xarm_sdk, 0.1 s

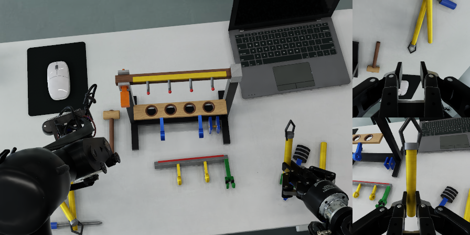R 323 -227 154, 69 27 -67, 18 -96 -21, 15. L 362 252 190, 17 23 -96, -31 94 17, 31. Camera 93 54 1212, 33 -3 -94, -9 -100 0
right.set_servo_cartesian([322.8, -226.7, 153.9, -162.7, -45.8, -1.9])
right.set_gripper_position(149)
left.set_servo_cartesian([362.2, 251.5, 189.8, 170.0, 13.5, -164.1])
left.set_gripper_position(301)

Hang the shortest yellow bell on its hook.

right.set_servo_cartesian([339.5, -175.2, 161.7, -161.0, -57.7, -1.3])
right.set_gripper_position(0)
left.set_servo_cartesian([335.6, 285.7, 126.7, 166.2, 10.8, -158.6])
left.set_gripper_position(313)
